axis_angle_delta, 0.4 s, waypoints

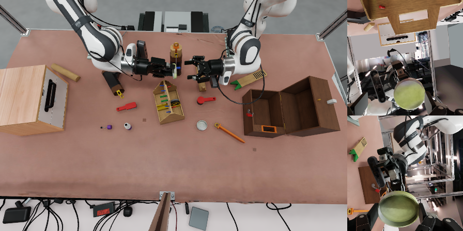R 415 23 342, 8 99 -8, 15 7 99, 68. L 390 82 314, 13 -99 1, 98 13 14, 89. Camera 836 32 936, -32 -1 -95, -2 100 0

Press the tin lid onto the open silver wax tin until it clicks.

right position: -1.3 -0.8 -2.2; rotation: 0.45 0.67 -0.59 3.4; gripper: 2.9
left position: 0.0 0.0 0.1
